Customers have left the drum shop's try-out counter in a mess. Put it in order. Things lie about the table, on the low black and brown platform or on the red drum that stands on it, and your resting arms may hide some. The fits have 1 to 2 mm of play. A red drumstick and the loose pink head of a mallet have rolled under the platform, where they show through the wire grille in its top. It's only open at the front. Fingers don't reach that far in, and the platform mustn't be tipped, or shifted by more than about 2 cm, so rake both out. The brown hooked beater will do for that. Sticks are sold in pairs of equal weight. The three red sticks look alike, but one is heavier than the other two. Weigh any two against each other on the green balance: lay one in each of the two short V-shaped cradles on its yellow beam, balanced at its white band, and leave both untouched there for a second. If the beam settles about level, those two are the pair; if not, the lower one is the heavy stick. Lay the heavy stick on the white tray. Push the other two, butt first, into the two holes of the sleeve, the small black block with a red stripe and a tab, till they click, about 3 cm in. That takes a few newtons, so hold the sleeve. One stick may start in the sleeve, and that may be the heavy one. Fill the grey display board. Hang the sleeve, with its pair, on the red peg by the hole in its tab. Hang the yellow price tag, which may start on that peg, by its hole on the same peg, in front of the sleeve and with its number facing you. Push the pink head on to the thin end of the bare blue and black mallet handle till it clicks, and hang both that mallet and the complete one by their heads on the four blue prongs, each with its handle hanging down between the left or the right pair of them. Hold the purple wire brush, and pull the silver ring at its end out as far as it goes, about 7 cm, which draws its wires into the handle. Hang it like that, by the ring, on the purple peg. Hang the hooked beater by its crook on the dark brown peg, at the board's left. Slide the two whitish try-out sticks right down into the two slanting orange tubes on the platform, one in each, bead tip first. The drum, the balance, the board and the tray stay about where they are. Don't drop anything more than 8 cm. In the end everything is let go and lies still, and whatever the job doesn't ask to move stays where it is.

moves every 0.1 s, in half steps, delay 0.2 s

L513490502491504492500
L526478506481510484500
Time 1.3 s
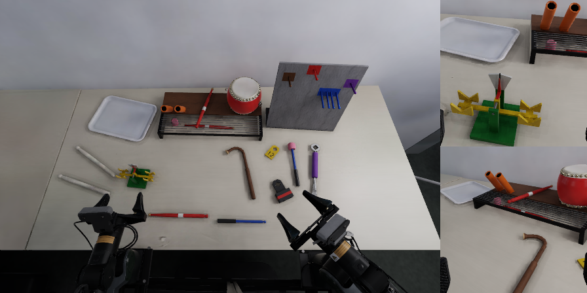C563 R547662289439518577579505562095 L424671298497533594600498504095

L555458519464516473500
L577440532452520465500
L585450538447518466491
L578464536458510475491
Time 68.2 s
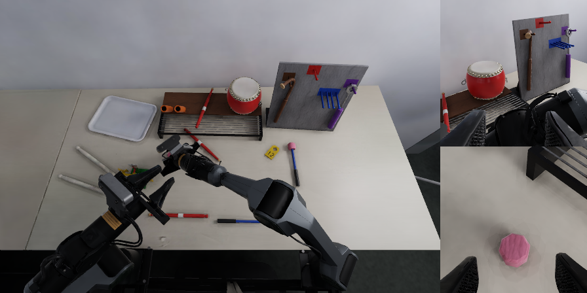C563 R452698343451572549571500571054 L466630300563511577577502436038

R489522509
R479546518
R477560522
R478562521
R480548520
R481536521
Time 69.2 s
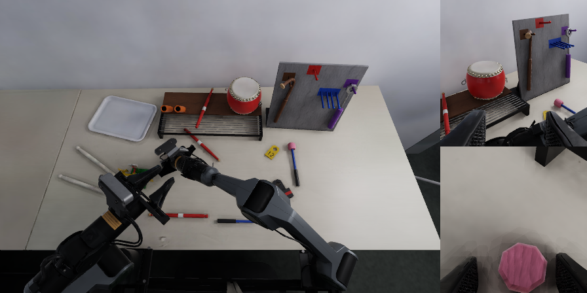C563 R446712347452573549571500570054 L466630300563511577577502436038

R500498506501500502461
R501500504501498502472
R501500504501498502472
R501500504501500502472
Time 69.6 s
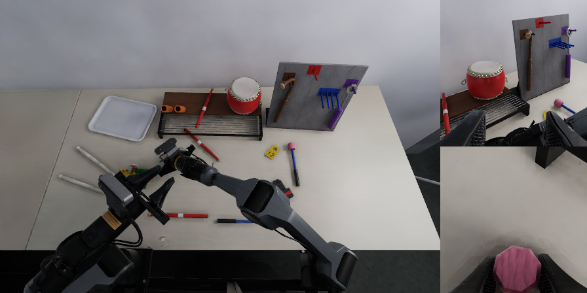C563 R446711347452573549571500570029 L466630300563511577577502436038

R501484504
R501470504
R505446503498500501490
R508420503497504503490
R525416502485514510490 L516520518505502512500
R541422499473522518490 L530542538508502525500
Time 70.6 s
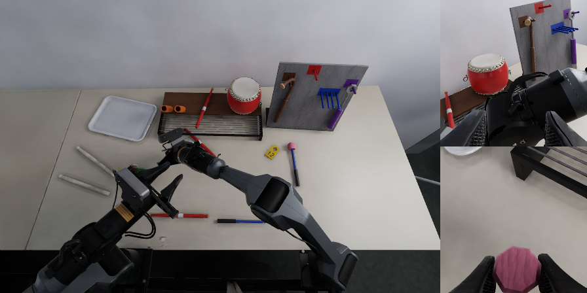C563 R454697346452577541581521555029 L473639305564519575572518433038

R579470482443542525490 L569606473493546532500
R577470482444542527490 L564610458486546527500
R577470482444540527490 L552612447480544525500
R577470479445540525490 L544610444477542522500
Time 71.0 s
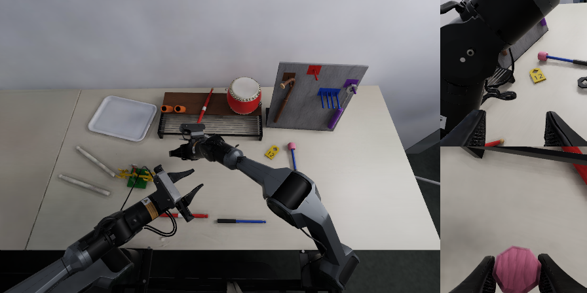C563 R467694343450582527587545523029 L485657302575533557548532418038

R577470479444540524490 L542610441470542520500
R577470479443540525490 L542610441469542519500
R574470479443542525490 L545608448466540516500
R576470478444542527490 L546610455465538514500
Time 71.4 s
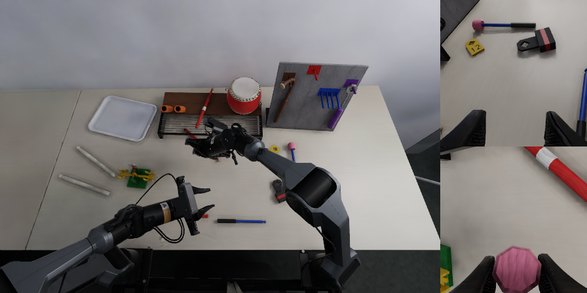C563 R479690340444582514581557486029 L493676292580551531522523405038

R574468476444542527490 L541590468471532506500
R573468477441542526490 L536572477479524503500
R563472481450536524490 L525548486486516499500
R551476480459530519490 L517532496492510499500
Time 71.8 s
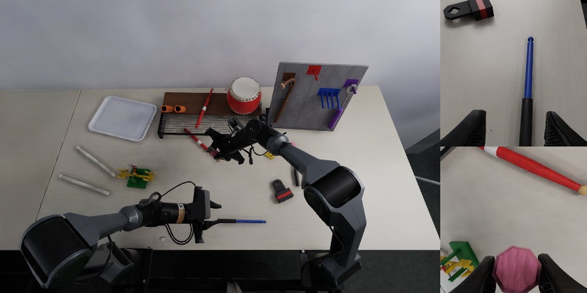C563 R491685338436576504564557449029 L499693285580560505502505400038

R534480484472520513490 L511516501494504500500
R522484486479514510490 L507506505
R512488490488506508490 L504502505
R508492491493504504490 L501500504
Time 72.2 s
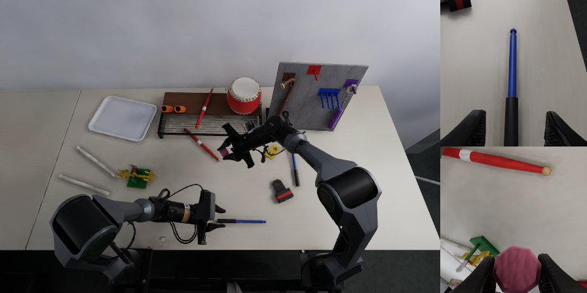C563 R498683337430572500552551431029 L501697284580560499498501400038

R503494492 L501500504
R502494493 L501502504
R502494493 L502502506
R502494493 L502500506
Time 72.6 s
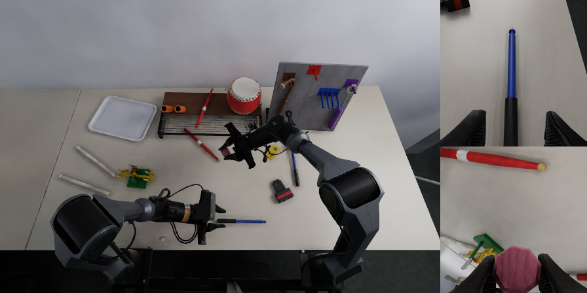C563 R499682336429571500550549429029 L501697284580560499497501400038

R502494493 L502500506
R502494493 L502502506
R502496493 L502500506
R502498496 L502500506
L502500506
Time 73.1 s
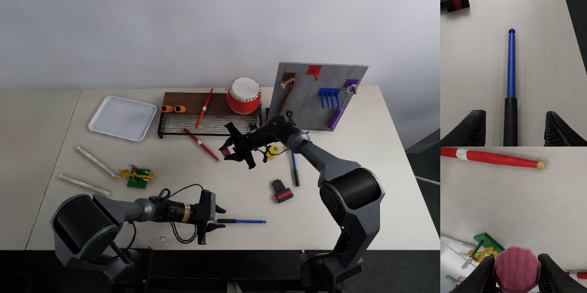C563 R499682336429571500550549429029 L501697283580560499497501400038

L502500506
L502500506
L501502504
L500502503
hold
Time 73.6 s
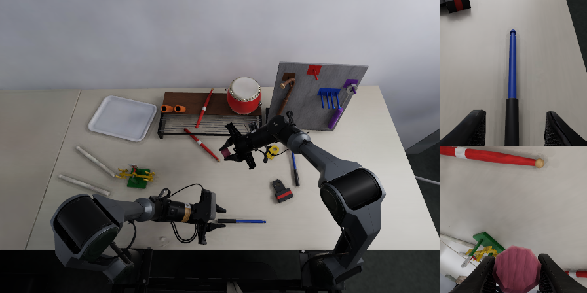C563 R499682336429571499550549428029 L501697284580560499498501400038

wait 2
L514524504
L529548504500498497500
L535554504
L538548504505498496500
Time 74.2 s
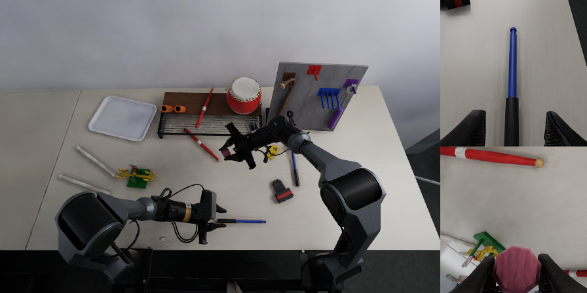C563 R499681336429570499549549428029 L502701284580560498498499400038

L534536506
L531532502
L520518502
L511508501
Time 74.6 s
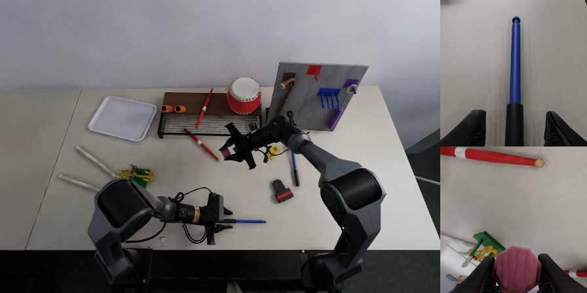C563 R499681336429570499549549428029 L508709284580559499499500400038

L504500502502502499462
L503500500502502499462
L502500499502502499476
L502500499502502499489
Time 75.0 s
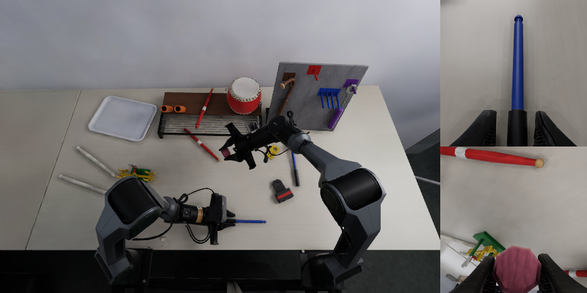C563 R499681336429570499549549428029 L509710285581559500499500400012

L500500500503502500489
L499500498503502500489
L499472498
L499442498
L484428509503494500490
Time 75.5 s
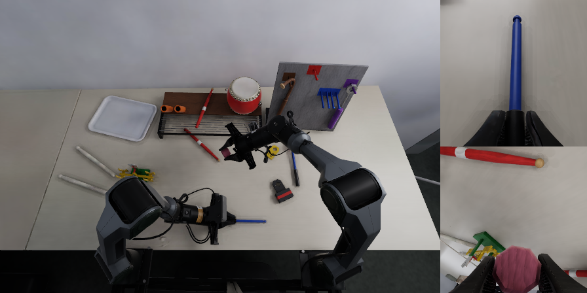C563 R499681336429570499549549428029 L509709285581559500499501400012

L466430519503488500490
L434448540507478499490
L409460557510470499490
L394468567513464500490
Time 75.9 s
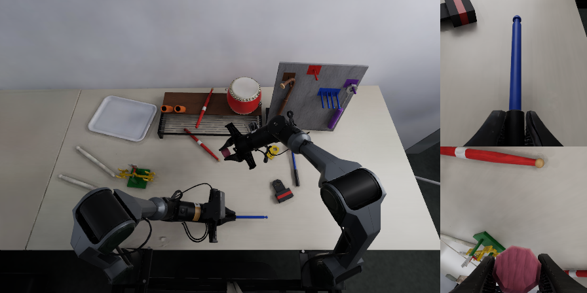C563 R499681336429570499549549428029 L506696288583556505504503400012

L389466571514462498490
L389466571516462497490
L389466571517464496490
L394464567517466496490
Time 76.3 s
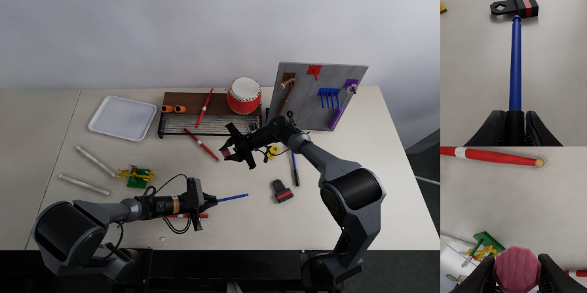C563 R499681336429570499549549428029 L489690301580554527527509404012

L397462564517466496490
L420470555515472495490
L444478545512478495490
L479488534507488496490
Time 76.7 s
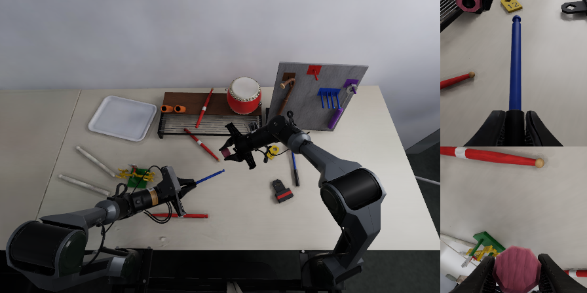C563 R499681336429570499549549428029 L472684313573548548546517413012

L502494527504494499490
L512498524
L517498520
L516500515
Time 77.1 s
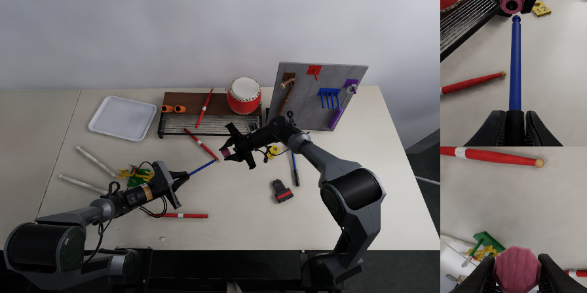C563 R499681336429570499549549428029 L471683318572545553551518416012

L514502514
L508502509
L502504506
L498504504
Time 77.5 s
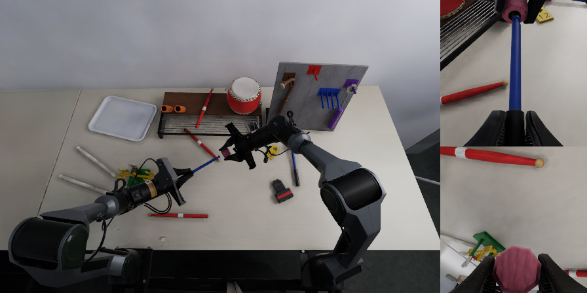C563 R499681336429570499549549428029 L473682320572545553551518416012

L498504504
L497504503
L497504503
L497504503
L497502503
L497502503
L497502503
L498504501
L497502503
L498502501
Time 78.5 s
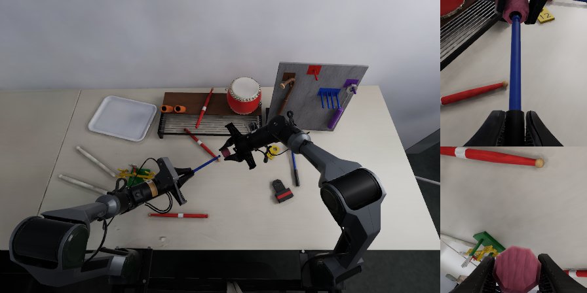C563 R499681336429570499549549428029 L473683320572545553551518416012

hold
L503504503500498503490
L508508503497496503490
L505508503
L501506504
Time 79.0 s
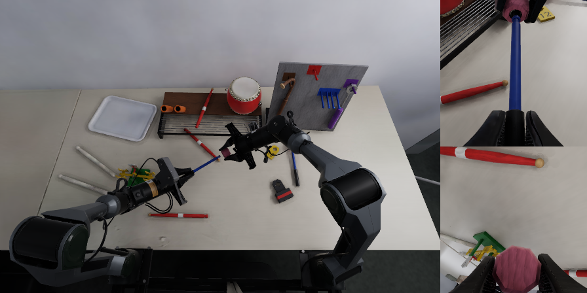C563 R499681336429570499549549428029 L474683320571546553552518416012

L500504503
L498502501
hold
L505500506
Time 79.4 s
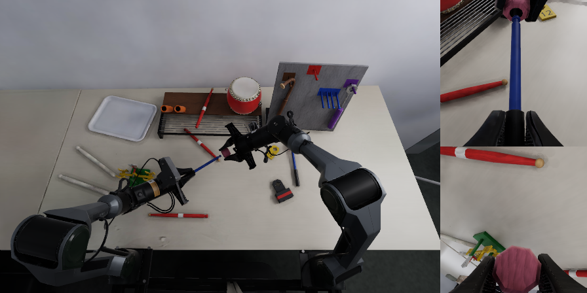C563 R499681336429570499549549428029 L474683320570546554552517417012

L512500511500500503490
L517498514
L517498514
L521498516
L526496515
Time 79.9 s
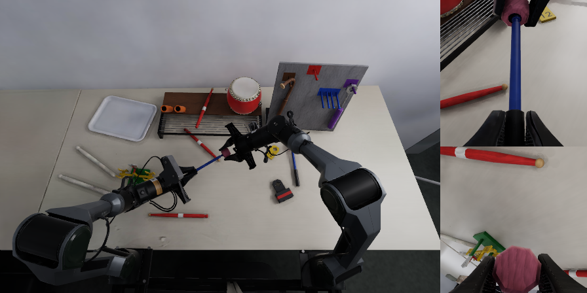C563 R499681336429570499549549428029 L477683322570547553551518416013

R496500495500498500490 L524490513499500498490
R494500490498496501490 L522486510502500496490
R482500476497492503490 L522478507503502492490
R475500464494488502490 L525470508507504489490
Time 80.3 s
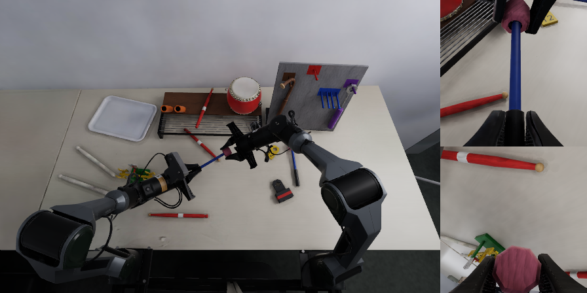C563 R500682337429570500549549428029 L480682324570548553552518416013

R467498455491486505490 L524470506508504491490
R467500455490486503490 L521472506508504491490
R468500453490486503490 L521472506508504491490
R468500453490486503490 L520472504508504491490
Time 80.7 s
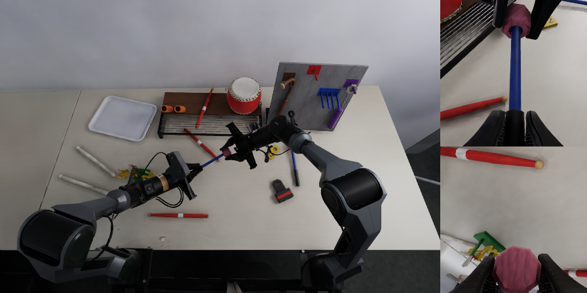C563 R500681336429570500549550428029 L480682324570547553552518416013

R467500455490486503490 L515478505506504492490
R468500456490486503490 L511484504503502495490
R473500462491490502490 L505492503503502497490
R477500470494490502490 L503496503502500499490
R481500474494492502490 L501500502500500500490
R485500479496494501490
R487500485496496501490
R490500488497496500490
R494500492498498501490
R495500494
R494500492
R494500492
R494500492
R494500492
R494500492
R494500492
R494500492
R494500492
R494500492
R494500492
R494500492
R495500494
R495500494
R495500494 L500498500500500500520
R495500494 L500498500500500500520
R496500495 L500500500500500500515
R508504509 L497502500
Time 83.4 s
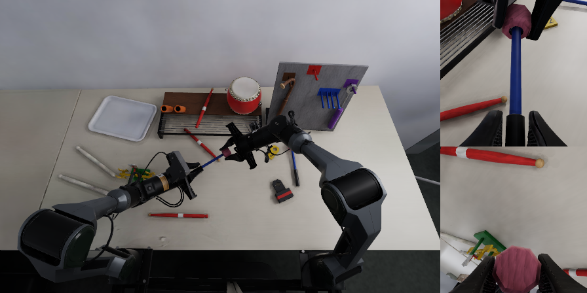C563 R498681334428569497550549429029 L481682324571547553552518416030

R512504514503504497490 L496504498
R513504515503504497490 L496504498
R510504515503504497490 L491502492
R510504515503504497490 L484498487
R512504514503504497490 L465486475
R511504517503506497490 L449478462
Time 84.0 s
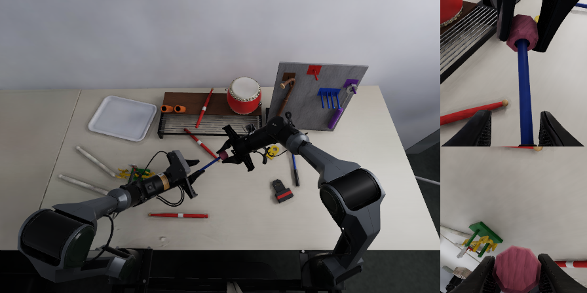C563 R497681333428569496551549429029 L481681324571546553551518416031

R534500521509504489490 L446464467504492502500
R555496527514502483490 L451454479511488504500
R595486537525500468490 L460426500523476502500
R627478547535498457490 L462406514530468501500
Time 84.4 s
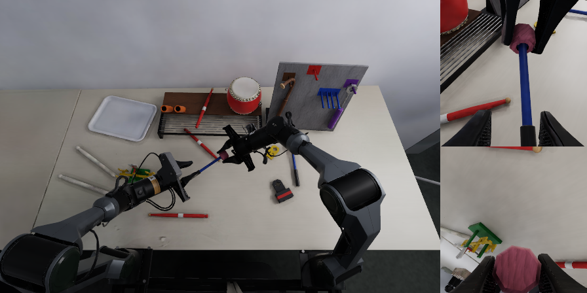C563 R499681333430571497553549431029 L475673320571543556553522418031

R645470553541498452490 L465392509529462494500
R650466556542496451490 L466382500528462487500
R650464556542496451490 L466382479520466478500
R652462555544496450490 L465386459511470470500
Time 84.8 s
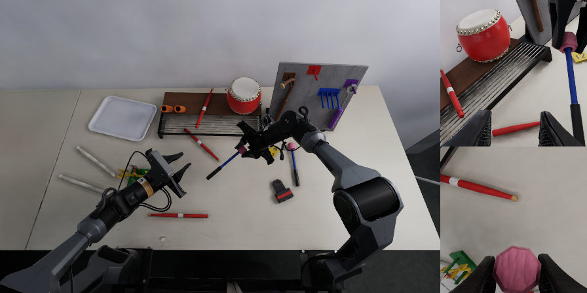C563 R519678339447585508566547442029 L471654322561528574567533433031

R653462556544496450490 L472406430494482463500
R653460556545494448490 L476422410485492460500
R653462556545494448490 L486452412480502464500
R653460556547494450490 L491474421478508471500
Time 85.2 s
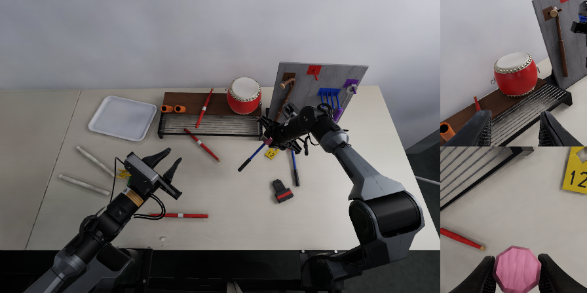C563 R541672345469592524580539454029 L468635312557513581578522442031

R654458558547494450490 L495490444483508480500
R653456559548492449490 L494500463485506489500
R653452559548492449490 L494504481490502495500
R651450558548492449490 L494506492495500497500
